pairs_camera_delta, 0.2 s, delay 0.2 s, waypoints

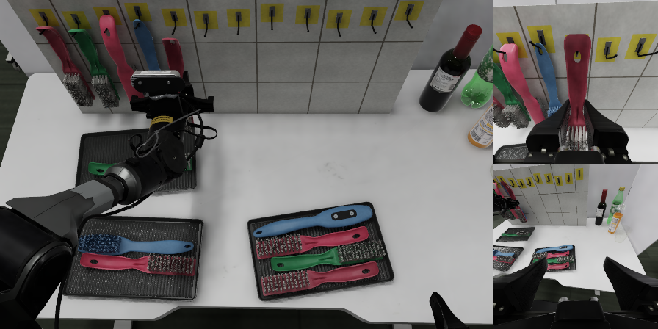R 304 180 565, -12 -55 83, 99 -6 10, 99. L -129 -160 795, 2 -75 66, 100 1 -2, 23. Camera 853, -3 -46 -89

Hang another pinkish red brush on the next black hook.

R: position x=+0 y=+0 z=+0 | L: position x=+0 y=-7 z=-7 rotation rx=+1.4 ry=+0.1 rz=-0.8 grip=-23
